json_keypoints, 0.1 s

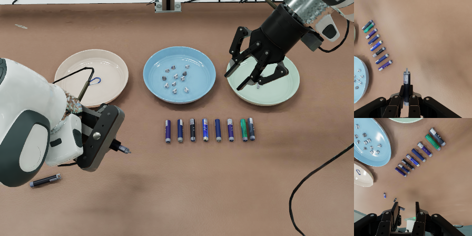R 517 -140 212, -27 59 -76, -76 -62 -21, 36. L 416 124 117, 20 -39 -90, -81 46 -37, 12. Camera -8 -2 854, 55 -1 -83, -1 -100 1
{"right": {"points": [548.9, -209.9, 303.3, 537.9, -122.3, 217.4, 495.7, -156.7, 205.7]}, "left": {"points": [392.5, 171.2, 225.1, 403.0, 131.7, 111.1, 429.0, 117.0, 123.1]}}

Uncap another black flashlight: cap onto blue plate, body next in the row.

{"right": {"points": [549.2, -209.8, 303.6, 538.3, -122.0, 217.7, 495.8, -156.8, 206.0]}, "left": {"points": [409.0, 150.4, 219.4, 424.3, 97.8, 112.2, 442.6, 93.2, 118.9]}}
